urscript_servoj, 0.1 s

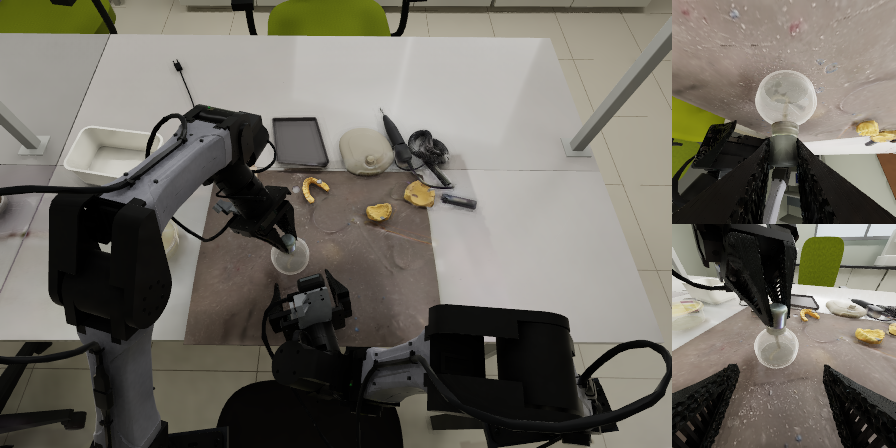R joints 76 123 50 41 62 29, 250 64 46, 96 16 -23, 17 -99 0, 90. L joints -22 127 105 -80 32 -70, 319 85 77, -38 -42 -83, 77 -63 -4, 27. Camera 9 33 714, 47 -5 -88, -12 -99 0
servoj([1.3260, 2.1506, 0.8803, 0.7239, 1.0852, 0.5002]) # right
rq_move(11) # right
servoj([-0.3814, 2.2239, 1.8290, -1.3967, 0.5601, -1.2276]) # left
rq_move(183) # left

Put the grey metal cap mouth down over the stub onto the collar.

servoj([-0.3799, 2.2318, 1.8288, -1.3884, 0.5526, -1.2258]) # left
rq_move(198) # left
